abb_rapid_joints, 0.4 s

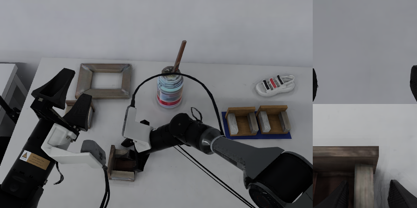R joints 42 129 -88 64 36 -95, 320 143 34, 3 71 -70, 100 -4 0, 35. L joints -16 49 -31 7 -22 77, 294 204 354, 94 -30 16, 14 -10 -99, 84. Camera -5 38 762, 56 3 -83, 6 -100 0
T_ROB_R: MoveAbsJ [42.3,128.5,-88.0,64.2,36.3,-94.5], vmax, fine, tool0;
T_ROB_R: g_MoveTo 34.6;
T_ROB_L: MoveAbsJ [-16.2,48.5,-30.9,7.3,-22.3,77.0], vmax, fine, tool0;
T_ROB_L: g_MoveTo 84.1;

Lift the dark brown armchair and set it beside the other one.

T_ROB_R: MoveAbsJ [42.7,128.3,-88.2,64.6,36.3,-94.8], vmax, fine, tool0;
T_ROB_R: g_MoveTo 23.3;
T_ROB_L: MoveAbsJ [-16.4,51.4,-31.2,7.5,-27.0,77.7], vmax, fine, tool0;
